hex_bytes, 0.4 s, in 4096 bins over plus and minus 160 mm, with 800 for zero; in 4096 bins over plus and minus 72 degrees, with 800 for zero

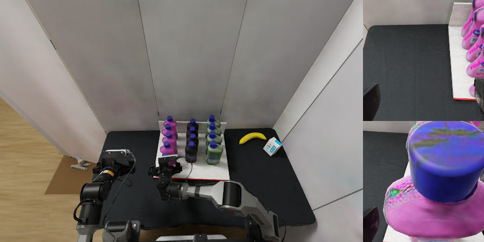R -100 828 407, -10 61 79, 99 -1 14, 99. L -275 671 343, -2 64 77, 100 -1 3, 99. Camera 975, -1 76 65, 100 2 0

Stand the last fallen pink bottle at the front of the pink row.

799AB85ED89B7517BB010800800800800800800000
